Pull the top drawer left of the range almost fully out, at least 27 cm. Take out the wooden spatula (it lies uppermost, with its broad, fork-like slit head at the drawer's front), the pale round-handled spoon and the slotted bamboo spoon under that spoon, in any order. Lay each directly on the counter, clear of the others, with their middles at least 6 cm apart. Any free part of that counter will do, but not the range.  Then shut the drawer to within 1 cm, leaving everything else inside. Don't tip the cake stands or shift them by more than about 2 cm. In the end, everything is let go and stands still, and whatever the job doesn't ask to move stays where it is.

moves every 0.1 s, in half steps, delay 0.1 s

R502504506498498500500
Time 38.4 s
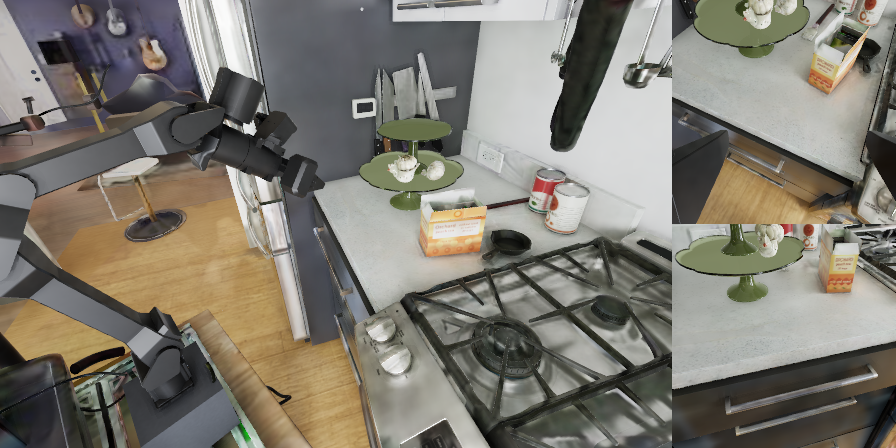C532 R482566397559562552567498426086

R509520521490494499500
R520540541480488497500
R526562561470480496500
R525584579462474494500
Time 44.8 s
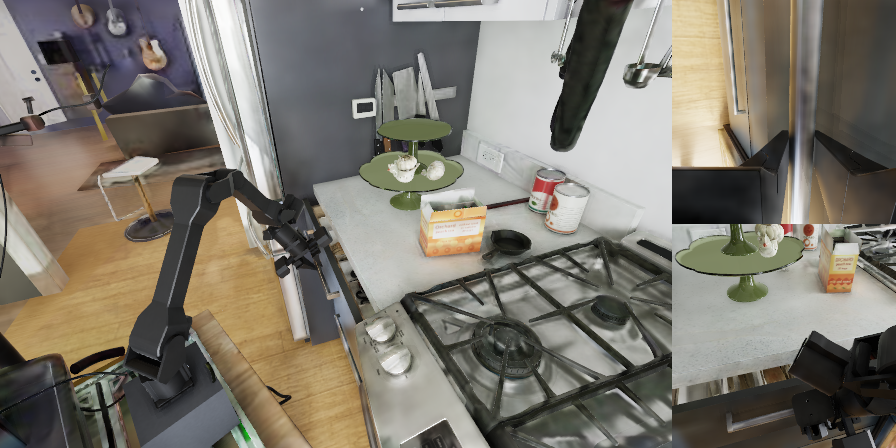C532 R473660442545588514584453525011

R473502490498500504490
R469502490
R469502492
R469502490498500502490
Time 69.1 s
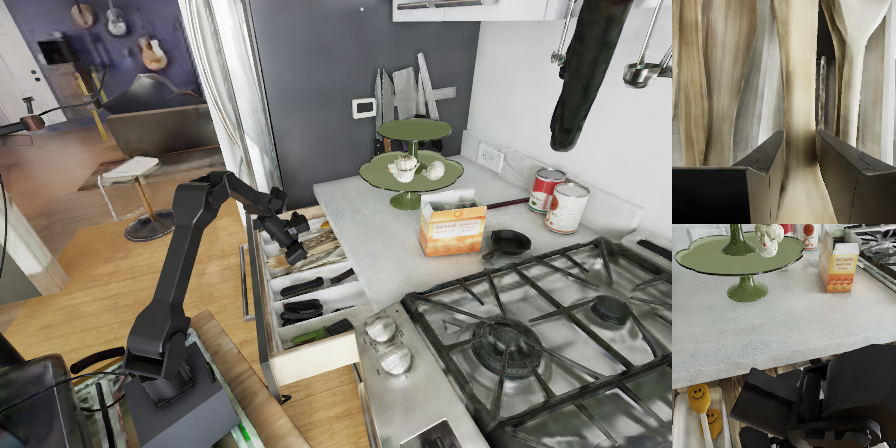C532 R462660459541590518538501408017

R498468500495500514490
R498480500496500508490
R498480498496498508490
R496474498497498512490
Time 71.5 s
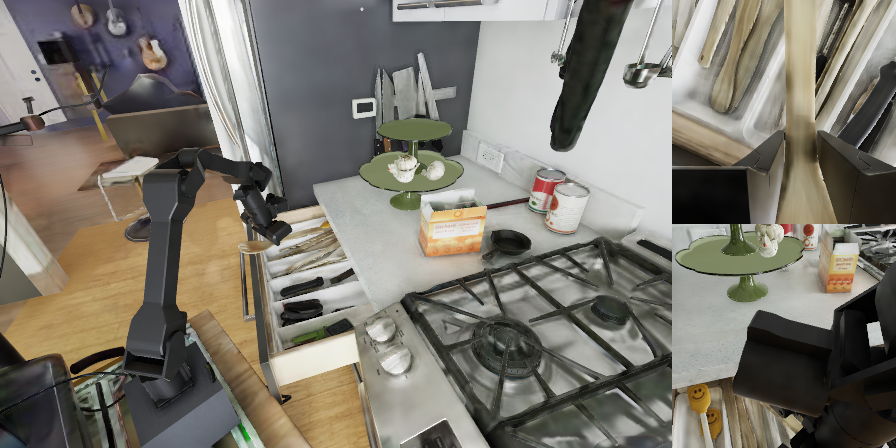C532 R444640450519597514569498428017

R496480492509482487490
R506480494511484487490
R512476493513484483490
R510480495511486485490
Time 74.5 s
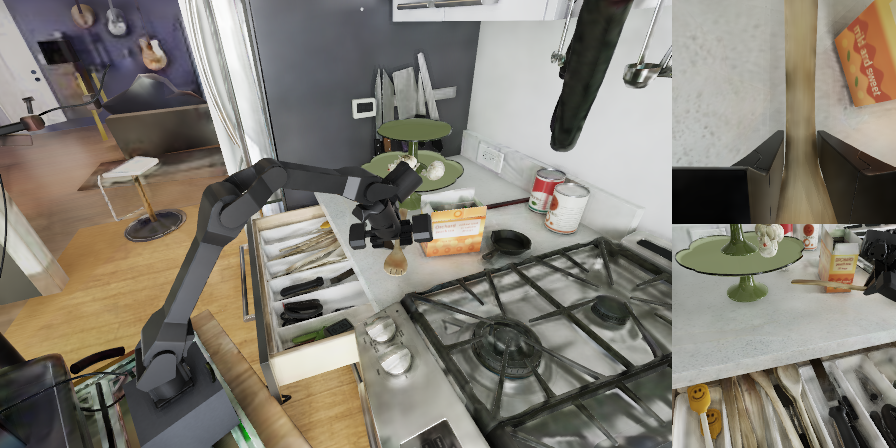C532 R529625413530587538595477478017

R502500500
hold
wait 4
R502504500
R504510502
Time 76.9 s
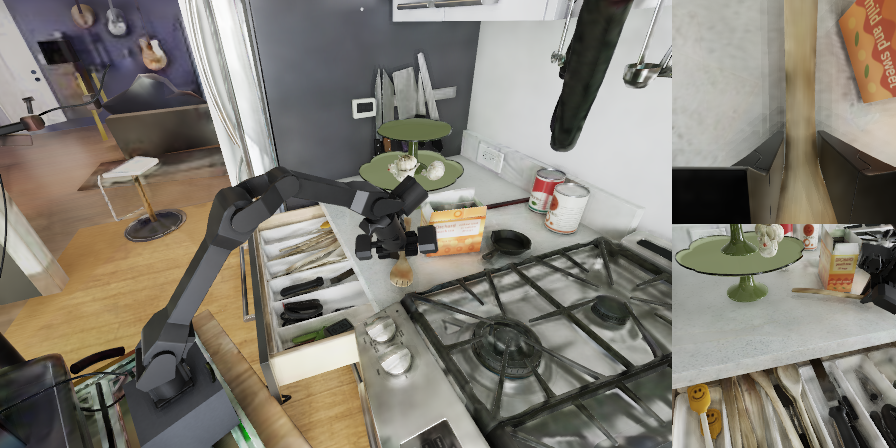C532 R531633414530587539595477478017

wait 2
R500500500500500500514
R500500500500498500506
R500500500500500500506
R500502500498500500494
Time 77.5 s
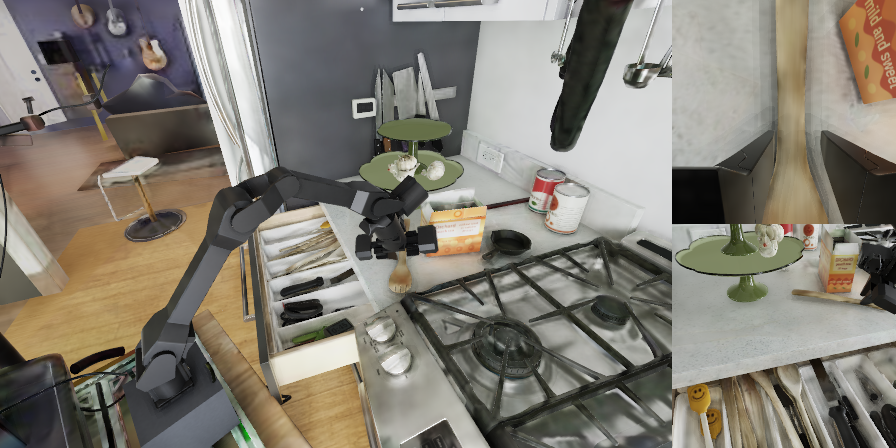C532 R531633414530587539595477479018

R498500502500500500505
hold
hold
hold
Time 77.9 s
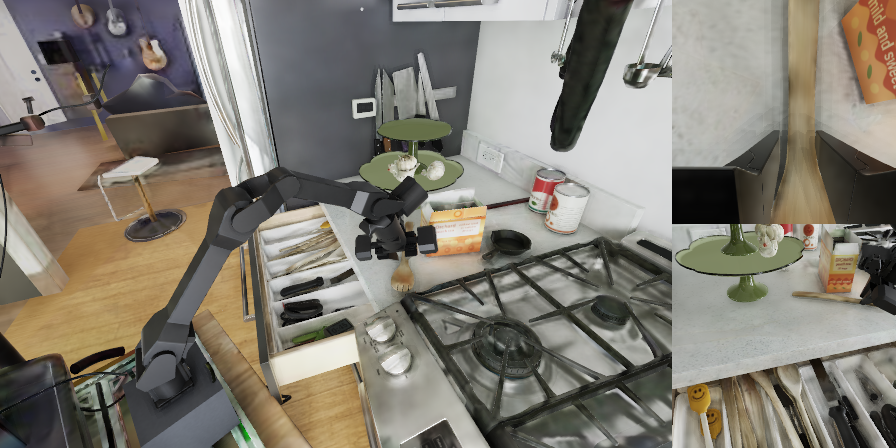C532 R531633414530587539595477479022

R500486498
R496476500
R498468500
R496474500
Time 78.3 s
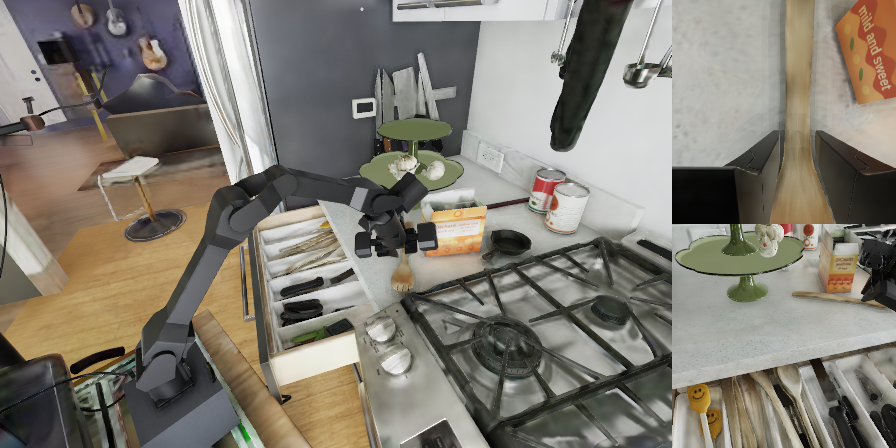C532 R531629414530587539595477479022

R488482499500504500500
R478488499500506502500
R470492502500508502500
R472492500500508502500
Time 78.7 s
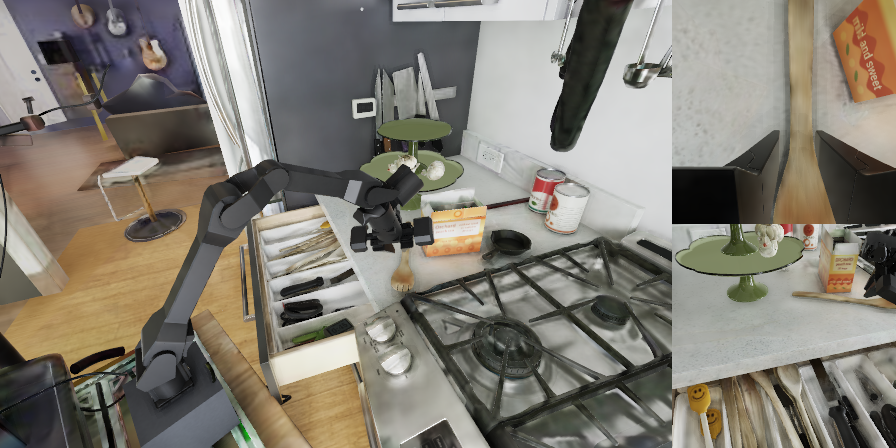C532 R527626414530588538594478476022

R472494498500510502500
R472492500500508500500
R476492501500508500500
R478492499500508500500
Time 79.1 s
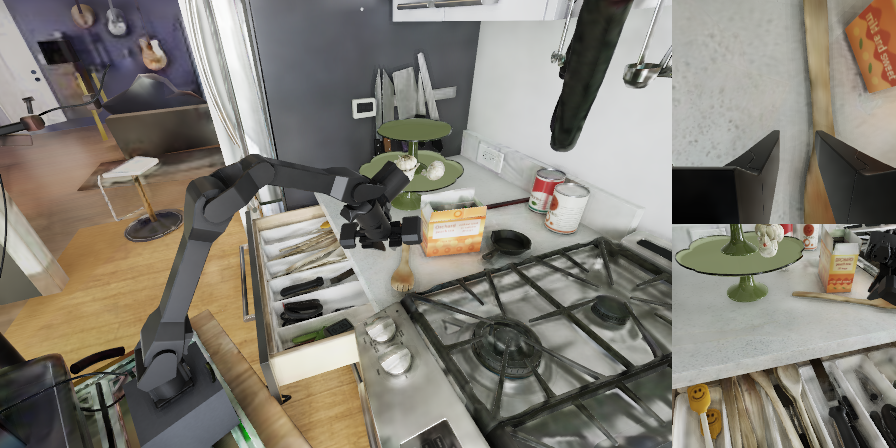C532 R522624414532588536593478471022

R474492500502508502500
R472492500502508502500
R470494500500508502500
R472494500500508500500
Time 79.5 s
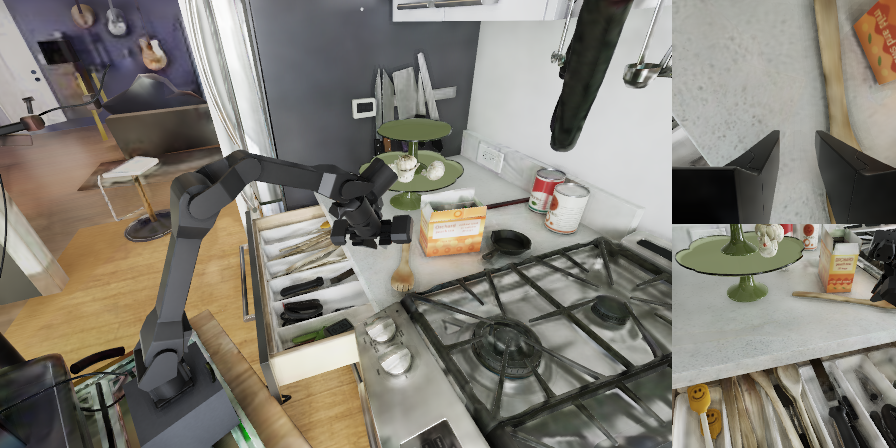C532 R516623414533588535591479465022

R474494500500508500500
R478492499500506500500
R486494499
R488496499500504502500
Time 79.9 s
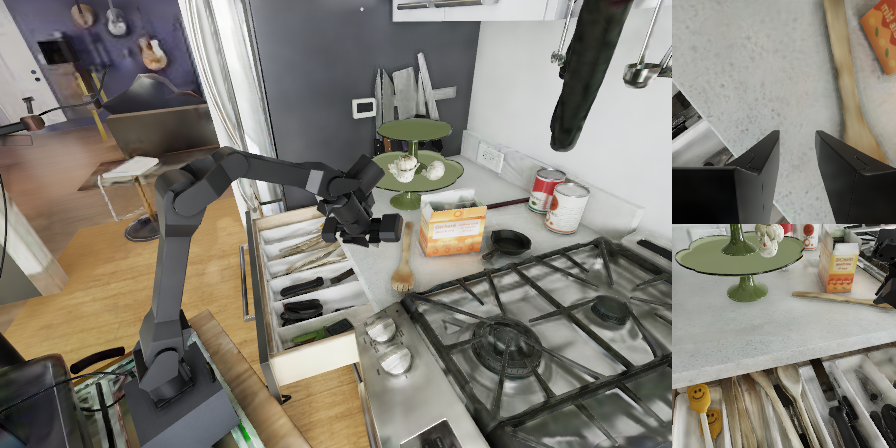C532 R512621414535588533590479462022

R486498499500506502500
R484496499500506500500
R484496499500506500500
R486496501
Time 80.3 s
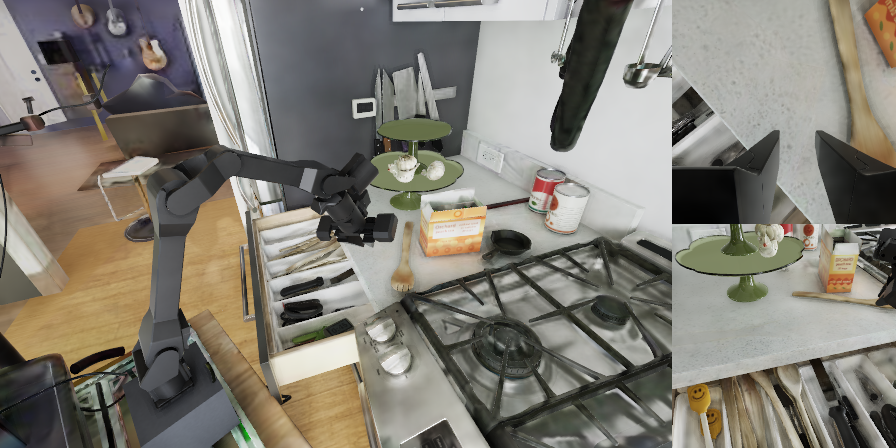C532 R509620413535588532589480458022

R488496501500504502500
R488496501
R490498499500504500500
R490498499
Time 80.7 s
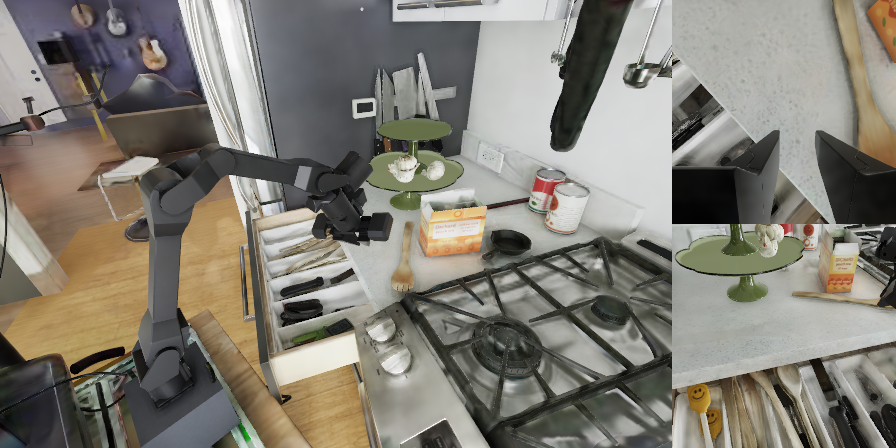C532 R507620413535588531588480457022

R490498499
R492496500502502500500
R492498500500504500500
R490498501
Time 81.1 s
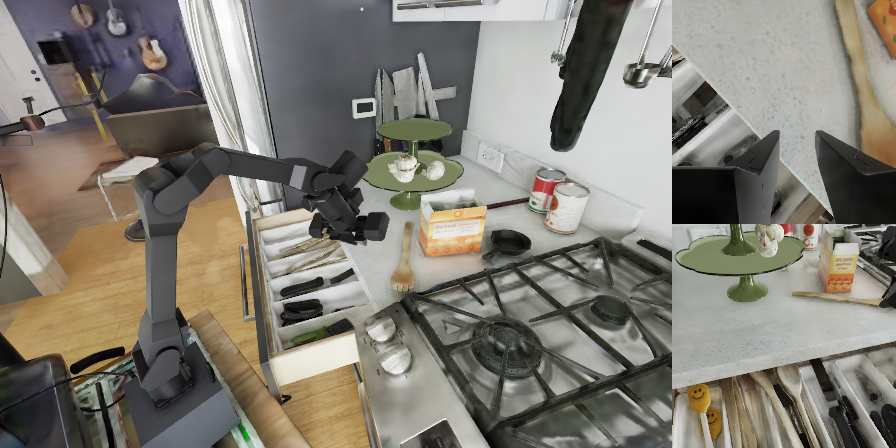C532 R505619413536588531587480455022

R490496501500502502500
R490498499500502502500
R492498500
R492496500502504500500
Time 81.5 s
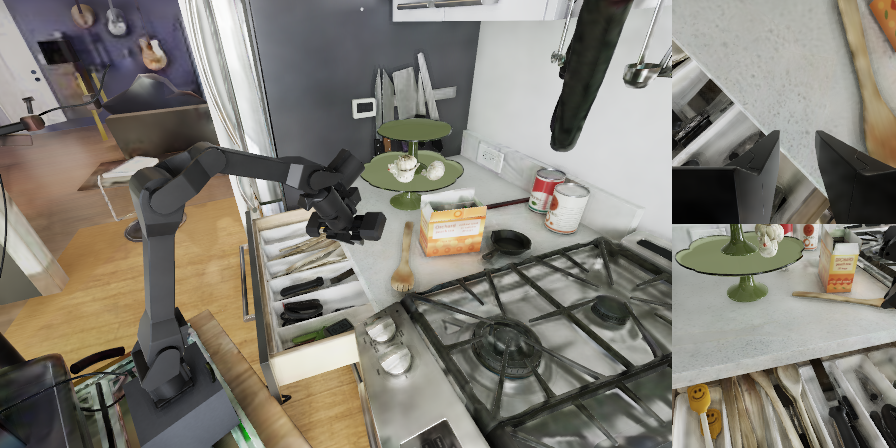C532 R504618413536589530586481454022

R492500500
hold
hold
hold
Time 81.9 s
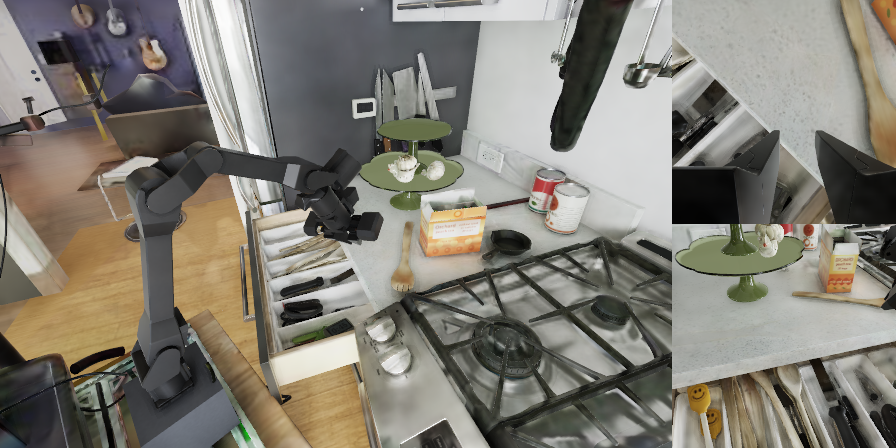C532 R503618413536588530586481452022

hold
R498502502
R497506510500504502500
R491514521500510506500
R484524533500514508500
R478532541499518510500
R473538548499522512500
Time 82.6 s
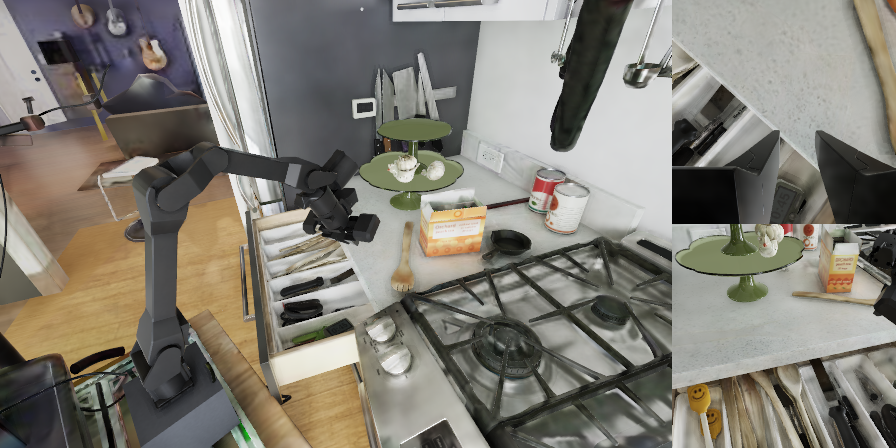C532 R500623419534590526582485445022

R467542554499526512500
R461548558499528510500
R455552561498530508500
R449554559498532508500
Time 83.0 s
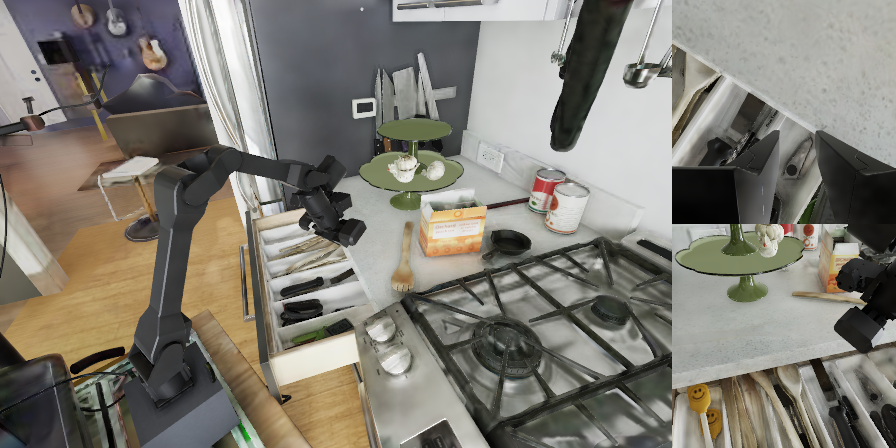C532 R492632430532593519571489431022

R443554559498532506500
R441556558498532504500
R439556554498532502500
R439556548498530500500
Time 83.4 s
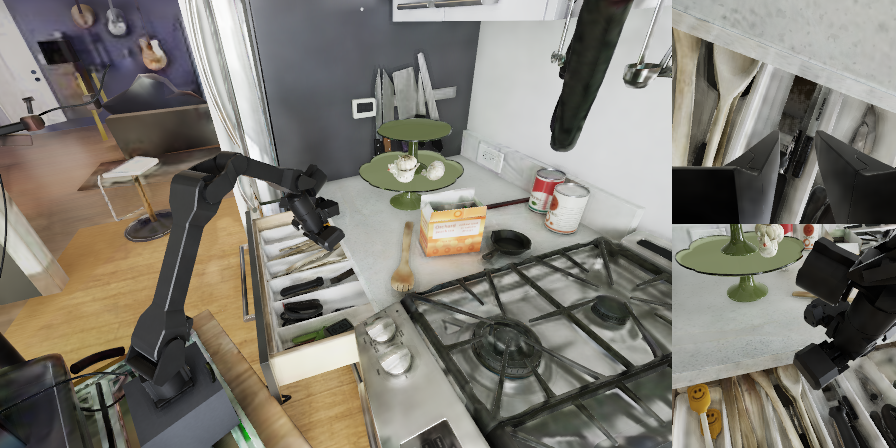C532 R481643441533594509554489417022

R438552544500528498500
R442548537500524496500
R446544531502522496500
R453538525502520496500
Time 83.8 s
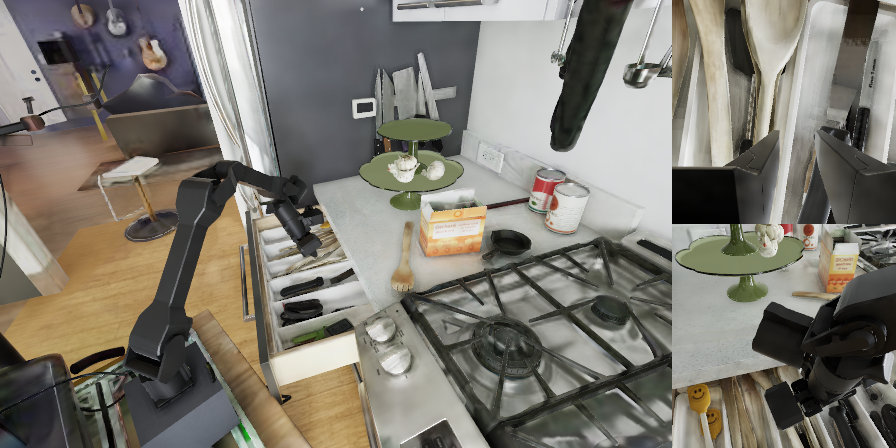C532 R469653448536593503539488409022

R461530518502516496500
R471522514500510496500
R483514509500506498500
R494506502
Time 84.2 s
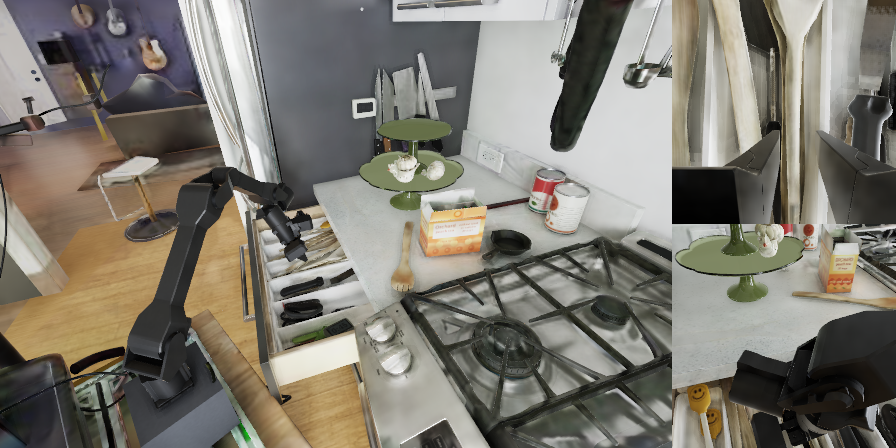C532 R463658451539592500531487406022

hold
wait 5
R502506500
R502512502
R504514502
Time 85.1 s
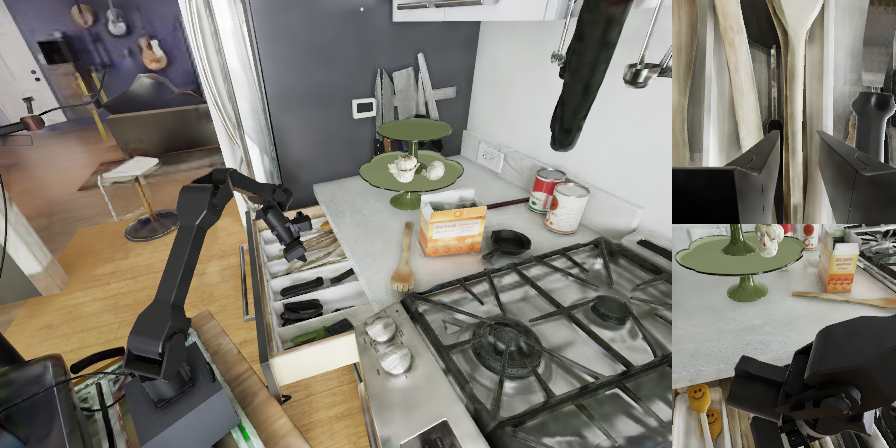C532 R463659451539592500530487406022

R504514500
R502510502
R500512500
R502510500
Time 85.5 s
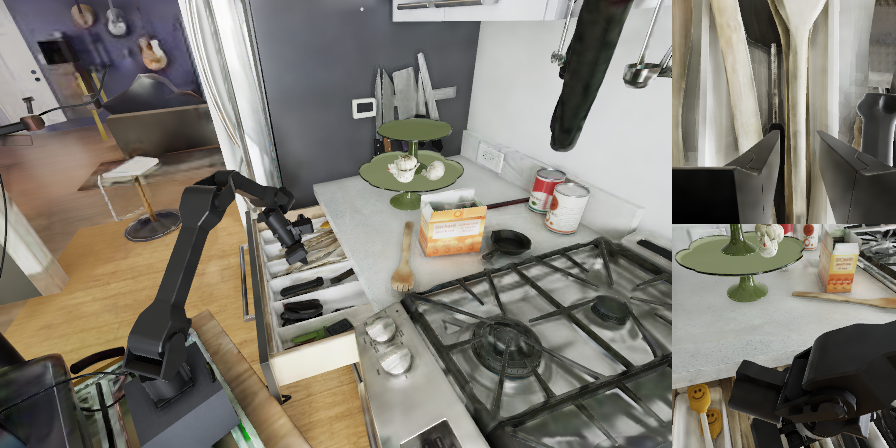C532 R464661451539592500530487405022

R502508500
R502508500
R500508500
R500510500
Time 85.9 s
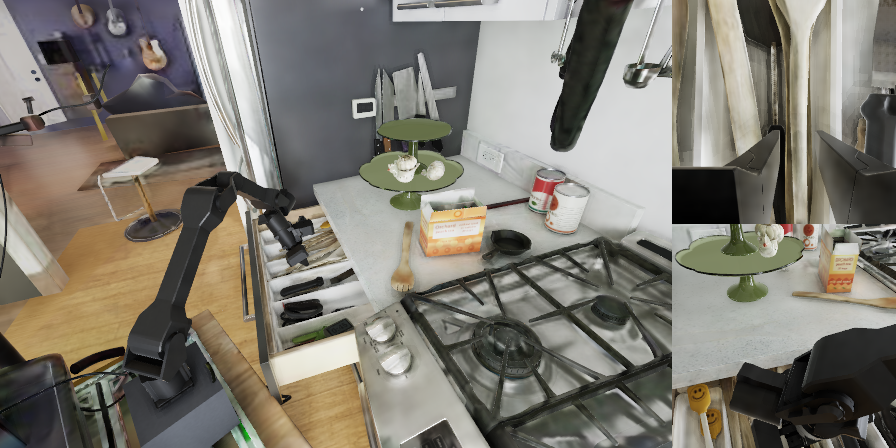C532 R464663451539592500530487405022

R500510502
R502510500
R502508500
R502510500
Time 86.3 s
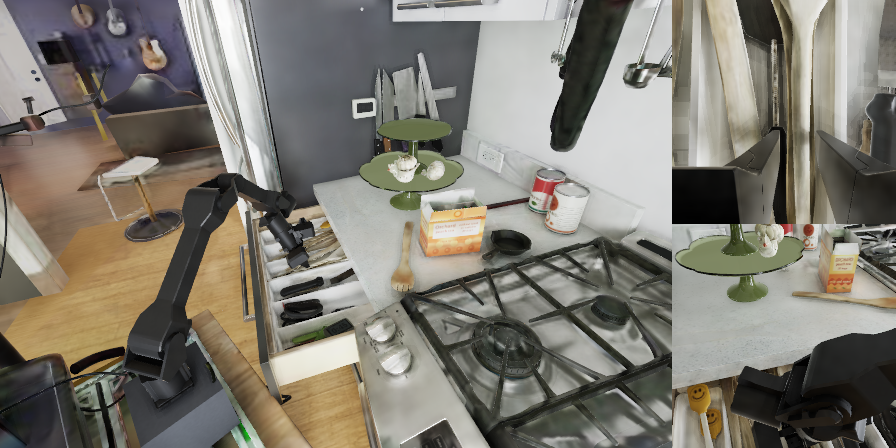C532 R464664451539592500530487405022

R500510500
R498506500
hold
hold
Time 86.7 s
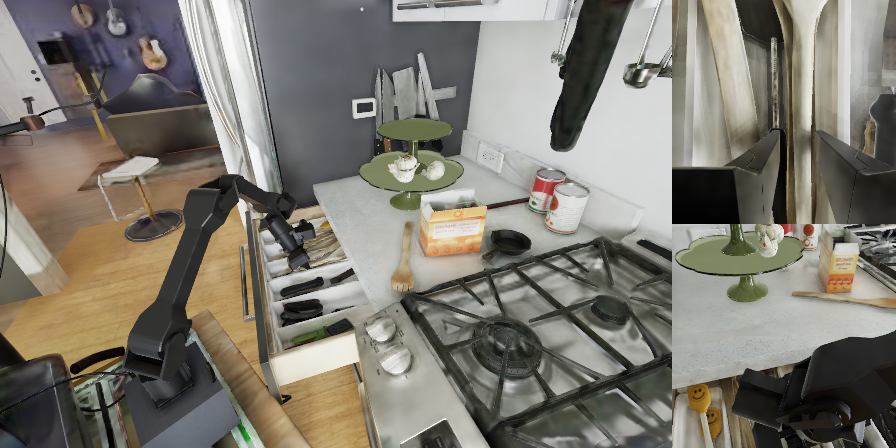C532 R464665451539592500530487405022

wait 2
R500500500500500500478
R500502500500500500478
R500500500500500500490
R500500500500500500491
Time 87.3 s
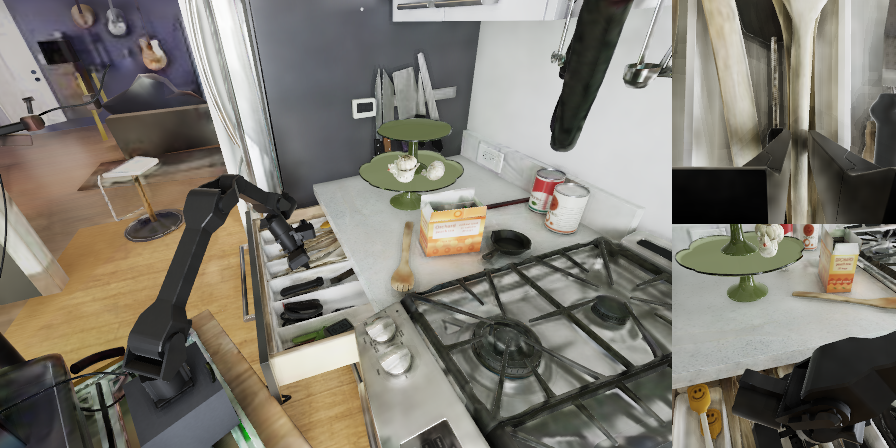C532 R464665451539592500530487405009

R500500500500500500491
R500498500500500500491
R500488500500500504491
R500478500498500506491
R500468502498500508491
R500476500
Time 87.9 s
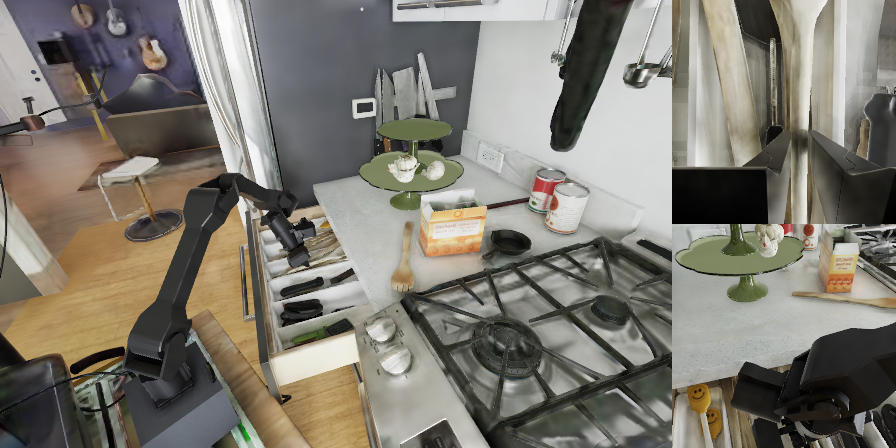C532 R465662451536593499530487405009

R498478500496498508491
R498474500497498514491
R498468500495500518491
R498470496495500516491
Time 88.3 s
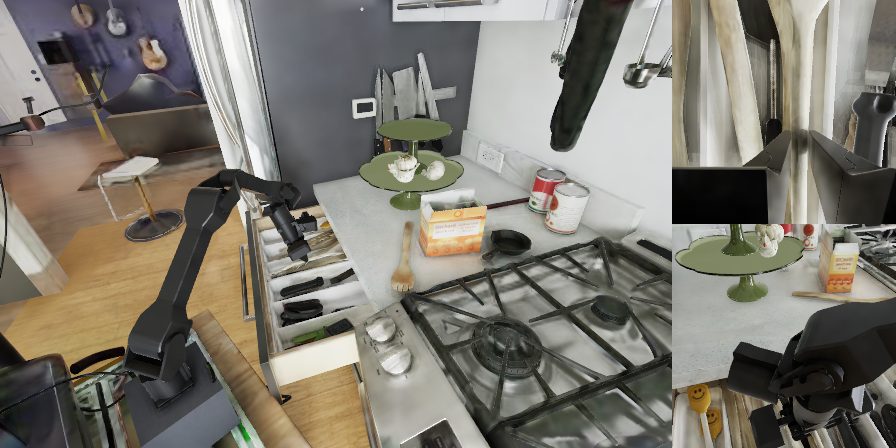C532 R464657451527596496531487406009

R496482498497500510491
R496484500497498510491
R494476500495498514491
R494468498493496518491
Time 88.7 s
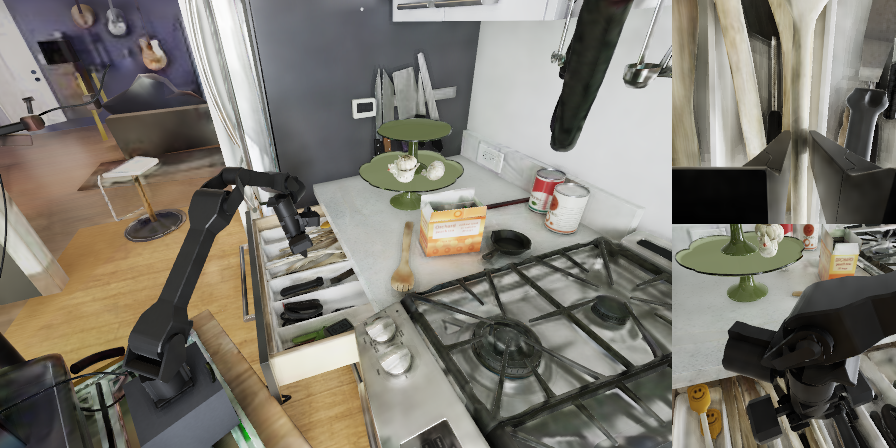C532 R463653451519598494533488407009

R494470496495496516491
R486478497495492512491
R480484493493486510491
R474482494492482508491
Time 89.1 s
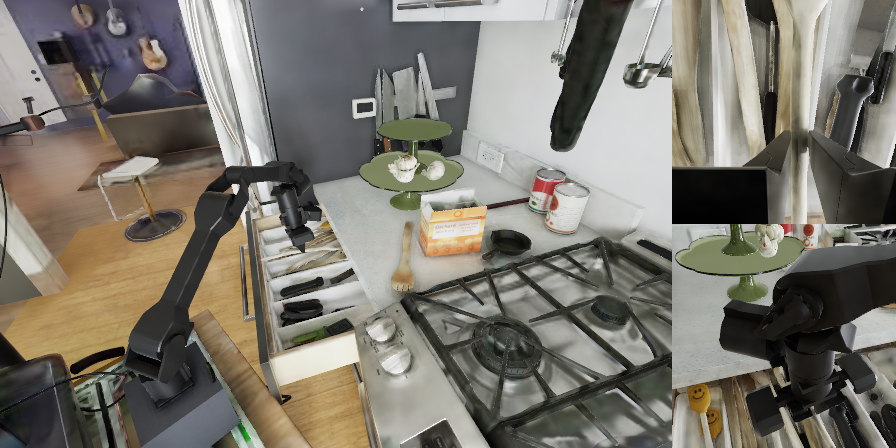C532 R461648450510599490540486409009

R480486493494484508491
R478488495496482504491
R474488494496480500491
R473490492496478500491
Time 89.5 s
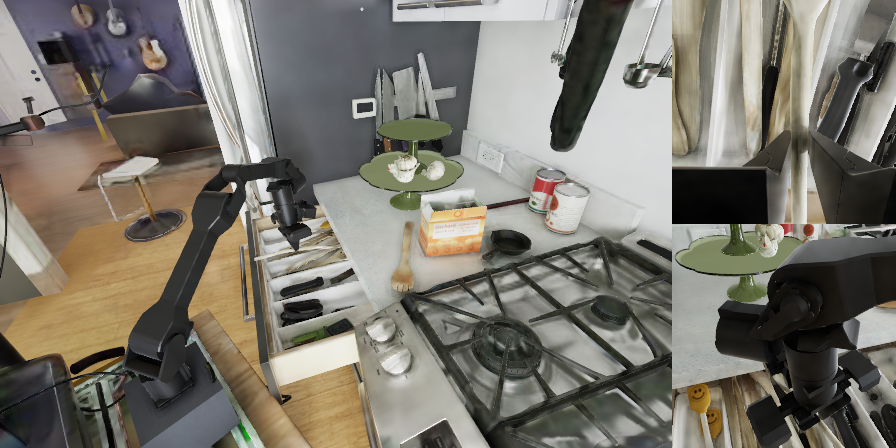C532 R456646448508599487551485416009

R480494495498484500491
R482494495500482498491
R476492493500476494491
R476490493500474494491
